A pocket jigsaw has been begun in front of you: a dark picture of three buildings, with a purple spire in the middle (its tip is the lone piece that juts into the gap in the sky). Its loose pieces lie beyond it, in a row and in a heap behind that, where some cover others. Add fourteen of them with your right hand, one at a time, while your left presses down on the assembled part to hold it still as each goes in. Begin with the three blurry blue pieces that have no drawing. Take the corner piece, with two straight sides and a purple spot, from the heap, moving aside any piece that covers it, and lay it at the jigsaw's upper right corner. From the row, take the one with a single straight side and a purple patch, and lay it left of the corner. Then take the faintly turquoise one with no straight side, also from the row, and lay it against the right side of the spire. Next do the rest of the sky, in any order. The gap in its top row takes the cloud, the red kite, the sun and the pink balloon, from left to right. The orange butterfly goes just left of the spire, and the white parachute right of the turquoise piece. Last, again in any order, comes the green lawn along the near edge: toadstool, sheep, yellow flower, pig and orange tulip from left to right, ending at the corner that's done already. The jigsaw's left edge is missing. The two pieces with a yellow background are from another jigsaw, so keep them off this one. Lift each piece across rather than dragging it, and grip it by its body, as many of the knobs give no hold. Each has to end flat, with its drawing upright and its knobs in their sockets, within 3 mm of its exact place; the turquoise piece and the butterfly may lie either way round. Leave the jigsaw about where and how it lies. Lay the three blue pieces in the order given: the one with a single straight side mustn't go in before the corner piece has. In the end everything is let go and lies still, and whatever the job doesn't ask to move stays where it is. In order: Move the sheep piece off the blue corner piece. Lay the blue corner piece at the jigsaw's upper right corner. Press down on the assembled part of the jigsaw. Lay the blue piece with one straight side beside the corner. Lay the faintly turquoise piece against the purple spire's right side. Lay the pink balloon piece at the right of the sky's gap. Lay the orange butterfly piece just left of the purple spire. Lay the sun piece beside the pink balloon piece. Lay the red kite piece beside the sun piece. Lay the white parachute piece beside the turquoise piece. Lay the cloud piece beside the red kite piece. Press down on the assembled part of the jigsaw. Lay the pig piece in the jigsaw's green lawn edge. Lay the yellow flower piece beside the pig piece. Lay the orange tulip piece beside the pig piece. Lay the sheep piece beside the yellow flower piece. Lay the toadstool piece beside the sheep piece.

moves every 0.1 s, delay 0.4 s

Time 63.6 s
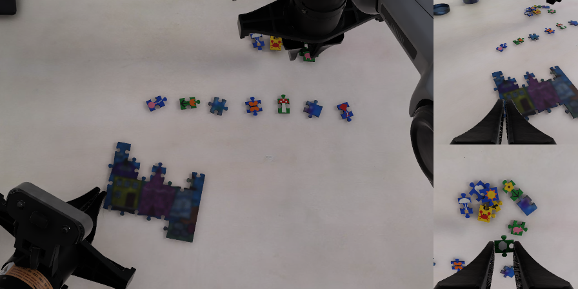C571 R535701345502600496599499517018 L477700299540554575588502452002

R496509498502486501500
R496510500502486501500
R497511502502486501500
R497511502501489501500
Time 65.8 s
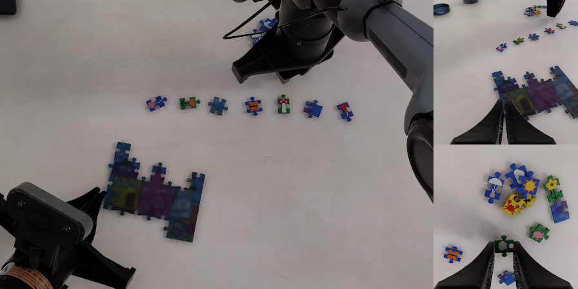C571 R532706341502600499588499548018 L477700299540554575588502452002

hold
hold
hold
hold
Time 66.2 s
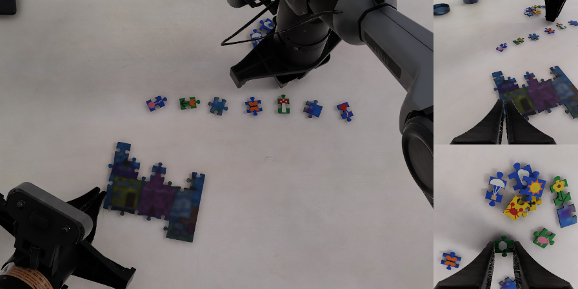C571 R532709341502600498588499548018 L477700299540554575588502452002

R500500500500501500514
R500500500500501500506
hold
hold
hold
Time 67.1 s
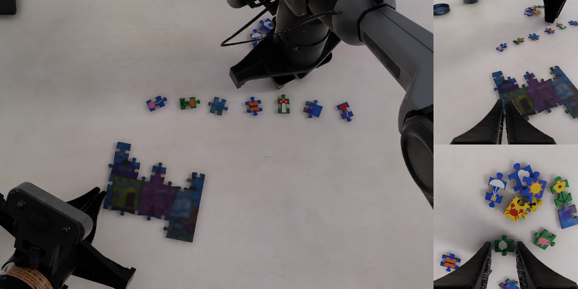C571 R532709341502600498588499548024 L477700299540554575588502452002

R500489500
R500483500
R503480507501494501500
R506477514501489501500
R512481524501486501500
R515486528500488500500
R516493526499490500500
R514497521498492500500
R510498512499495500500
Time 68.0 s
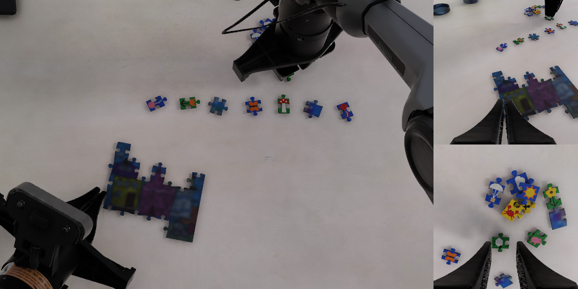C571 R532705344502600499585499553024 L477700299540554575588502452002

R508499510499493501505
R506500509499492501505
R506501510499491501500
R506500508500492500500
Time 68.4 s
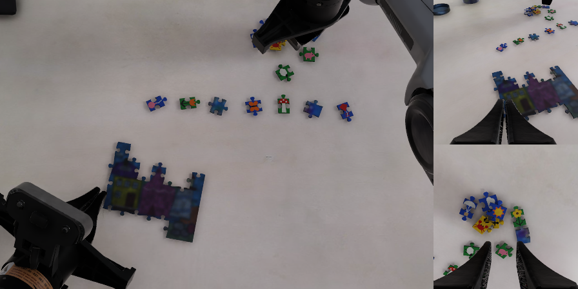C571 R536703352502600500578499562024 L477700299540554575588502452002

R504502504500492501500
R502503502499491501500
R502505502499491501500
R501505501499492501500
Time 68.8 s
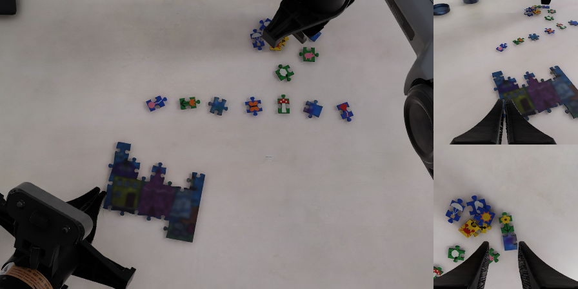C571 R538705356502600500573499569028 L477700299540554575588502452002

R501502501500495501491
R500499502500498501491
R500498502500499501495
R500498501
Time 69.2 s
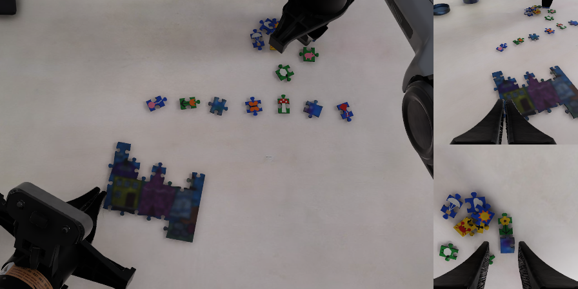C571 R539707356503600498566500575028 L477700299540554575588502452002

R500498502
R500497502
R500497502
R500498501
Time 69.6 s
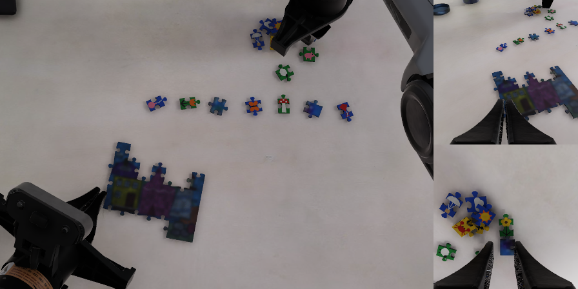C571 R539707356503600498563500577020 L477700299540554575588502452002

hold
hold
hold
hold
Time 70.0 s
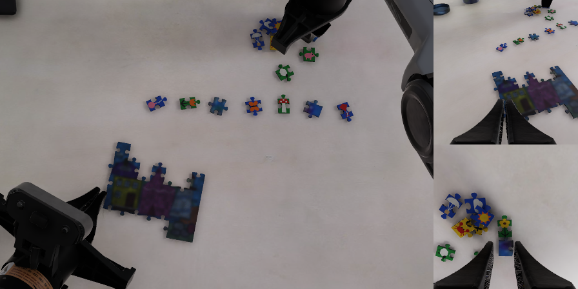C571 R539707356502600499563500578020 L477700299540554575588502452002

R502501500501501500500
R503502500
R503503499
R502503499
R501505499
R500507498
R500507498
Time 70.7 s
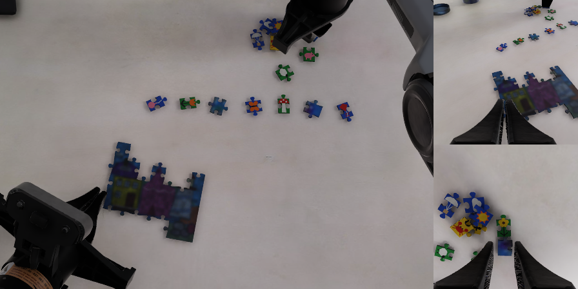C571 R539707356502600498563500577020 L477700299540554575588502452002

R500506498
R500505498
R501505498
R501505498
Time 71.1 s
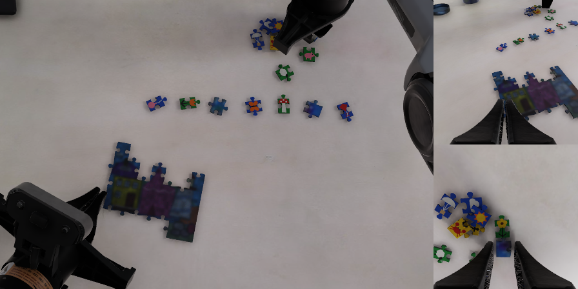C571 R540708356502600499563500577020 L477700299540554575588502452002

R500504497
R500504498
R500502499
hold
hold
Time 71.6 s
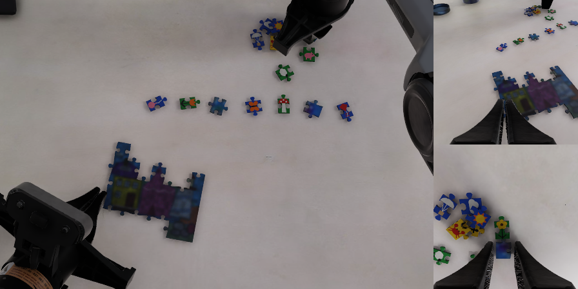C571 R540709356501600499563500577020 L477700299540554575588502452002

R500501500500501500488
R500501500500500500488
hold
hold
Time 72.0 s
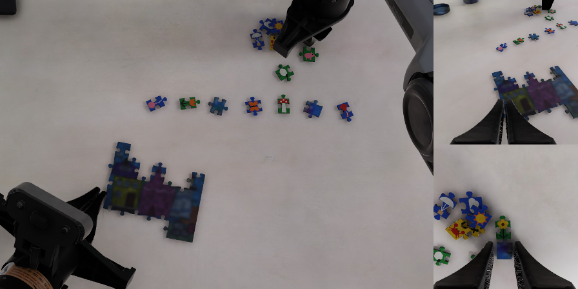C571 R540709356502600499563500577020 L477700299540554575588502452002

hold
hold
R500498499500500500506
R500495499
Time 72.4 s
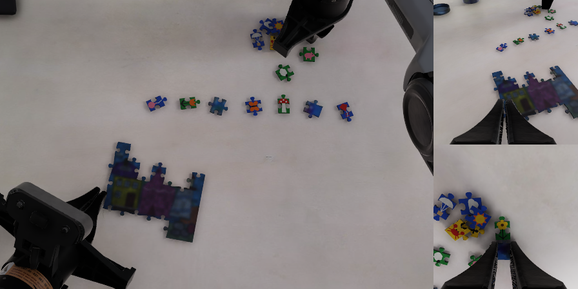C571 R540709356502600499564500577011 L477700299540554575588502452002

R500490499
R500484499
R500485500
R500485501
R499486503
R499487503
R499488503
R499488504
R499490503
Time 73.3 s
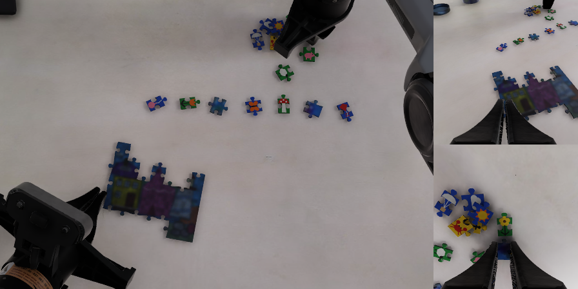C571 R540709355502600498564500577011 L477700299540554575588502452002

R500494502
R500497501
hold
hold
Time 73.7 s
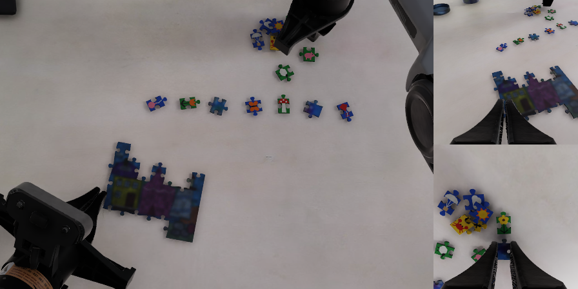C571 R540707356502600499564500577011 L477700299540554575588502452002

hold
hold
R497495497500492500500
R494488495500485500500
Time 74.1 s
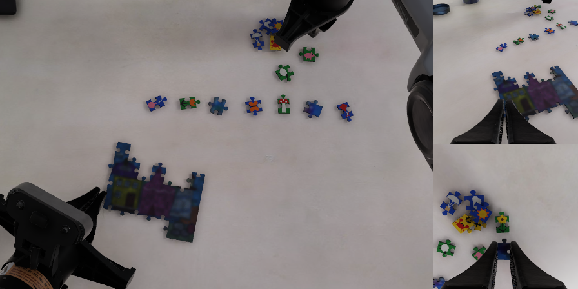C571 R539705356501600500564499577011 L477700299540554575588502452002

R487487489500478500500
R480489483499476499500
R474496479499475499500
R473502477498475499500
R475505477499475499500
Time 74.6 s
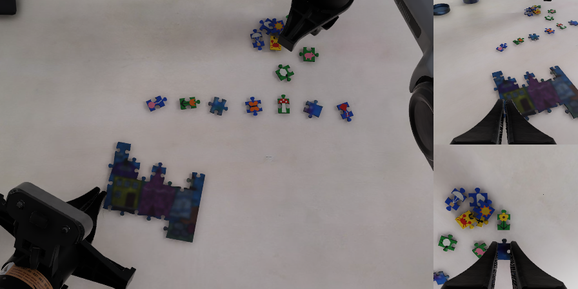C571 R539703356501600500557499582011 L477700299540554575588502452002

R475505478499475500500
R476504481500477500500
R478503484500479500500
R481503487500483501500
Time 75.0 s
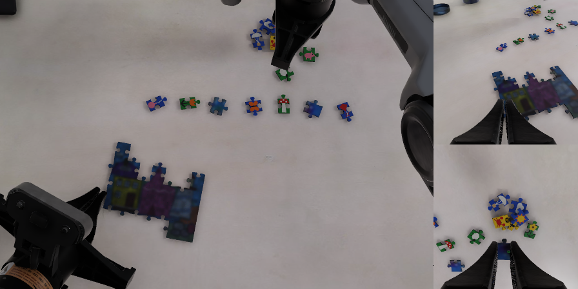C571 R532700350502600499533500595011 L477700299540554575588502452002

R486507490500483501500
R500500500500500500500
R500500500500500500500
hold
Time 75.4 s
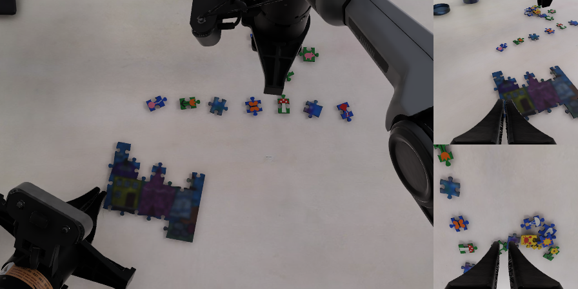C571 R525701343503600499508501600008 L477700299540554575588502452002

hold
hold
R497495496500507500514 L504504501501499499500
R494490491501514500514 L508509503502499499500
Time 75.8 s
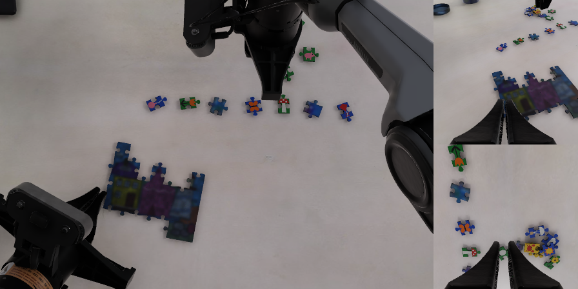C571 R523701342502600499503501600008 L477700299540554575588502452002

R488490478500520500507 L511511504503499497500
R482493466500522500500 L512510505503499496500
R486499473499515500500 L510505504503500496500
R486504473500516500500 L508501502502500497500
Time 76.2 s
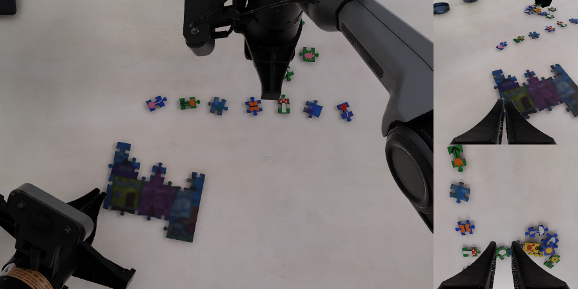C571 R523700342502600500506500600017 L477701299539554575588503452002

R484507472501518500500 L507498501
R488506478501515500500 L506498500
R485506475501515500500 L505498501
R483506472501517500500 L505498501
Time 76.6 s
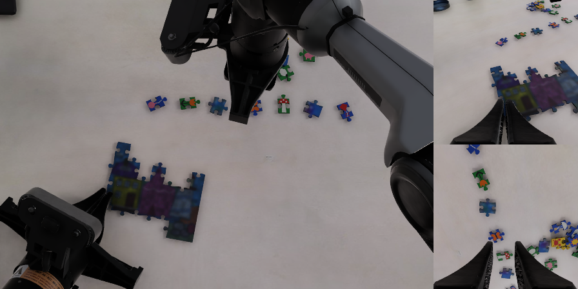C571 R518697333502600498526501597021 L478705300538552577589503454002

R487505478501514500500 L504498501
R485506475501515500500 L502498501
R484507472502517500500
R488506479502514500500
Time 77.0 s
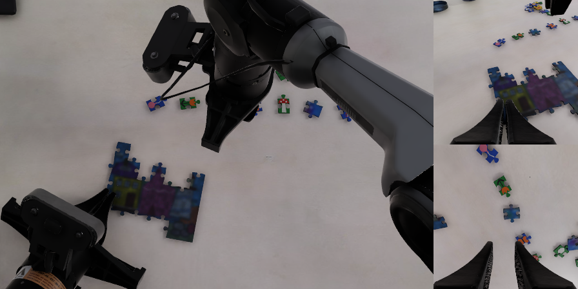C571 R514698325502600498543500590021 L479705300539551577589503454002

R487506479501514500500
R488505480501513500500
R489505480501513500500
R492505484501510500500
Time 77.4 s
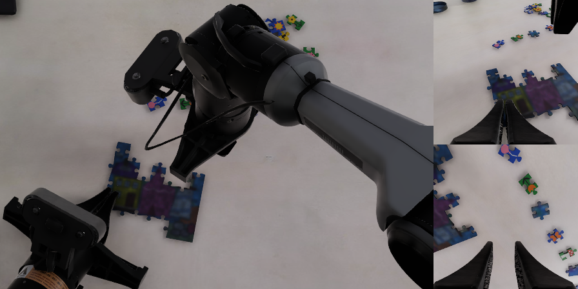C571 R509699315503600499558499581021 L480705301539551577589502454002

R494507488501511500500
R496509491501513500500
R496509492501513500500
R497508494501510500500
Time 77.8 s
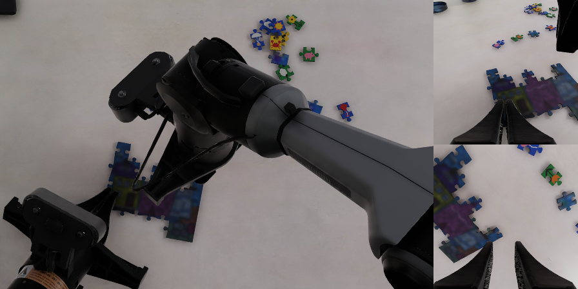C571 R505700309503600499569499573021 L480705301539551577589502454002

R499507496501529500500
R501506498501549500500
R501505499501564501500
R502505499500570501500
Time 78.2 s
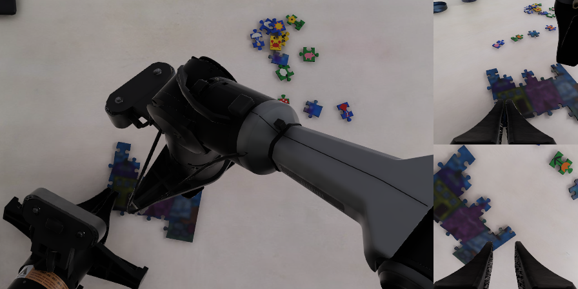C571 R504702306502600500578498563021 L480705300539551577589502454002

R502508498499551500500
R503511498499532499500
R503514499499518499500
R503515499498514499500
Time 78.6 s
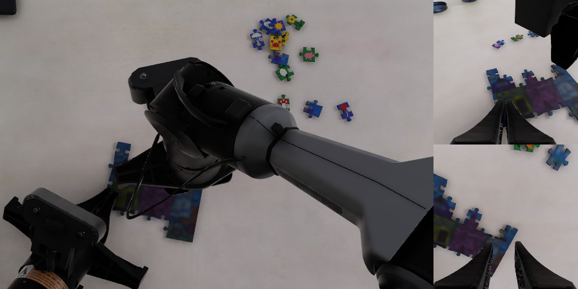C571 R503702305501600501599499514021 L480705301539551577589502454002

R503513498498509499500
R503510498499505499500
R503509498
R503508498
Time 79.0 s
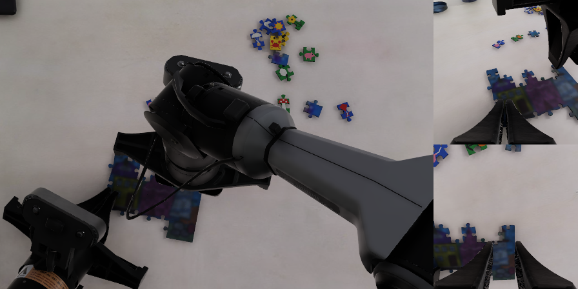C571 R503703305501600501597499476021 L480705301539551577589502454002

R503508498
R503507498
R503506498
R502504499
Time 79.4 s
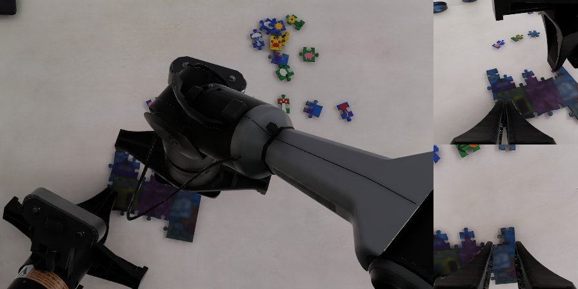C571 R503704305501600501596499472021 L480705301539551577589502454002

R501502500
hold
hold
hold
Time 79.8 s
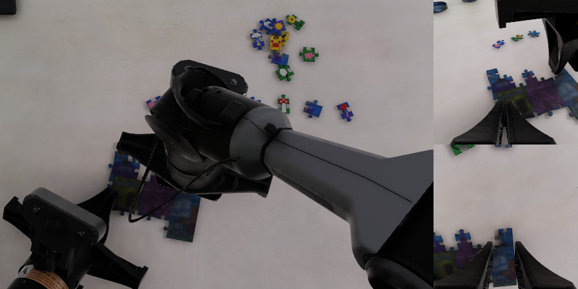C571 R504706305502600500596498471021 L480705301539551577589502454002

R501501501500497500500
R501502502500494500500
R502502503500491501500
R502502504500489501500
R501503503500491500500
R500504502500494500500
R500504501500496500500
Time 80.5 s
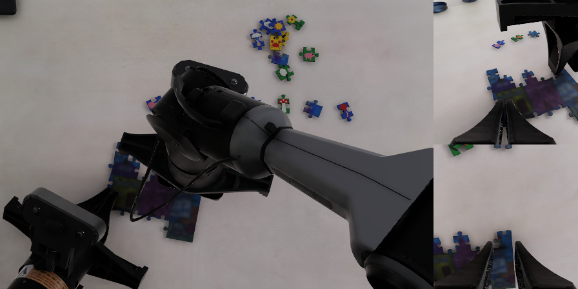C571 R504706305502600500596498473021 L480705301539551577589502454002

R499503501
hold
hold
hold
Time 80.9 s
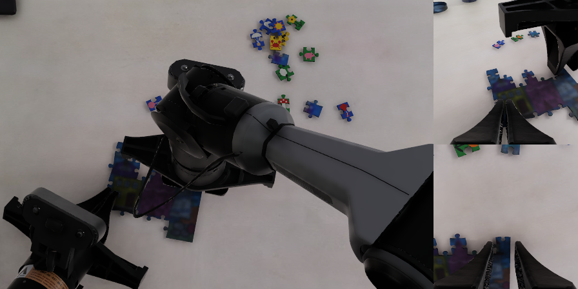C571 R505708306502600500598498481021 L480705301539551577589502454002

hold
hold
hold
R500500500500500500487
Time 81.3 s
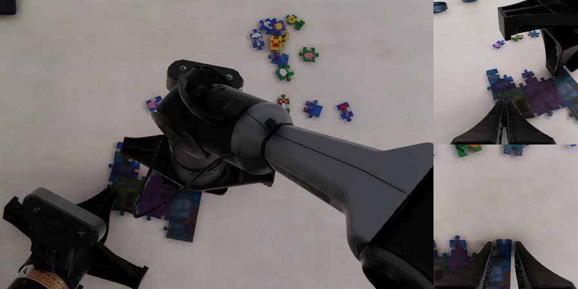C571 R504708306502600500598498482021 L480705301539551577589502454002

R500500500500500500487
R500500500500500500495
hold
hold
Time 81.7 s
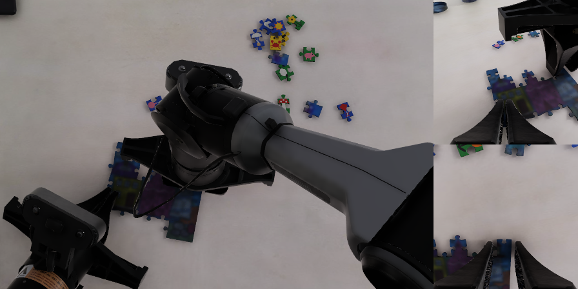C571 R504708306502600500598498483017 L480705301539551577589502454002

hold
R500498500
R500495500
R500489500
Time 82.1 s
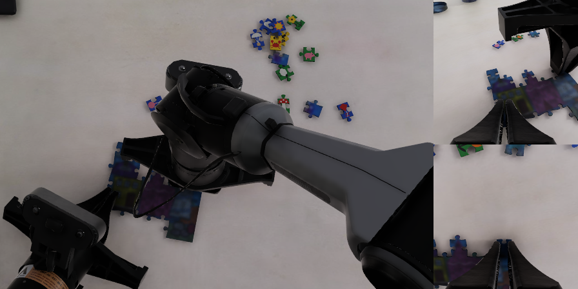C571 R504708306502600500598498483007 L480705301539551577589502454002

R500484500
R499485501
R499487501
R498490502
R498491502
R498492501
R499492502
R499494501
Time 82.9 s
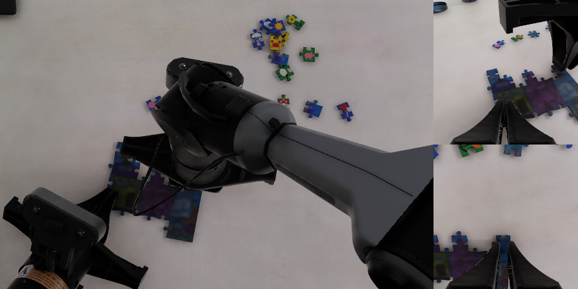C571 R505706306502600500598498483007 L480705301539551577589502454002

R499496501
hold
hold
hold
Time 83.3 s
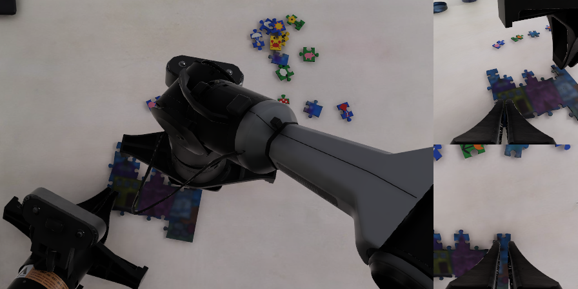C571 R504705306502600500599498483007 L480705301539551577589502454002

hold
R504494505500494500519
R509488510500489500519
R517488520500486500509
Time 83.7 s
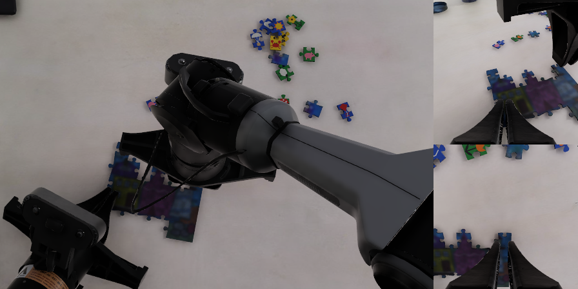C571 R504704307502600500599498483007 L480705301539551577589502454002

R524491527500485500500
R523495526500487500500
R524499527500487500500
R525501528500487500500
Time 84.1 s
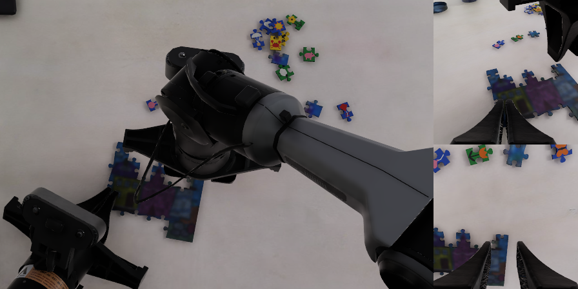C571 R506702309501600500599499490025 L480705301539551577589502454002

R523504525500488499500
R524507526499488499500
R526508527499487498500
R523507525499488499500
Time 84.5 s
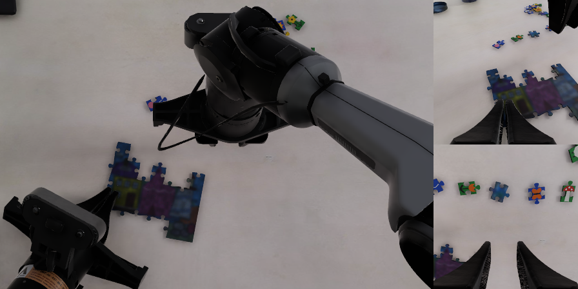C571 R513699319500600501600500504025 L480705301539551577589502454002

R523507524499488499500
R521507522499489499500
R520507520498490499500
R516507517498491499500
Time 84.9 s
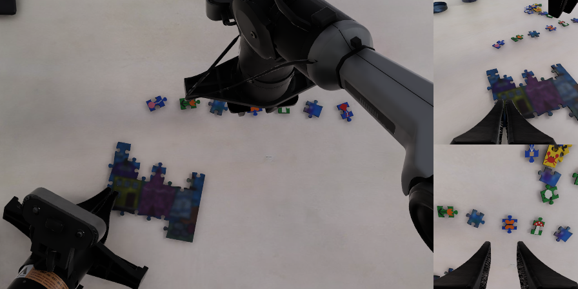C571 R521700328500600501598500518025 L480705301539551577589502454002

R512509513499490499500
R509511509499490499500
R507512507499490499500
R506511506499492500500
